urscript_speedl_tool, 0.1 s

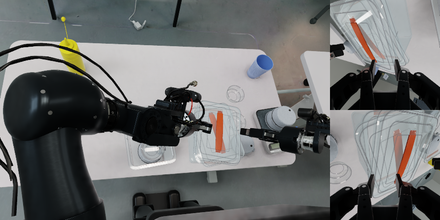R 388 645 186, -53 78 34, -84 -55 -5, 41. L 219 642 206, 60 76 26, -79 50 36, 40. Camera 851, 16 92 35, 99 -17 0

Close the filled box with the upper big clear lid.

speedl(in_tool([-0.009, 0.000, 0.002, 0.00, 0.00, 0.00]), a=5) # right
rq_move(140) # right
speedl(in_tool([-0.013, -0.008, 0.022, 0.02, -0.01, -0.03]), a=5) # left
rq_move(139) # left
